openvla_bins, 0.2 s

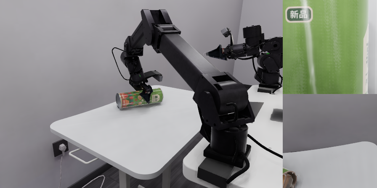R 308 -174 919, -86 5 52, 51 -9 85, 88. L 14 17 918, 27 80 53, 39 41 -82, 69. Camera 326, 0 -95 -30

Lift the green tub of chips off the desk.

125 129 127 125 123 126 255 129 123 126 128 128 128 164
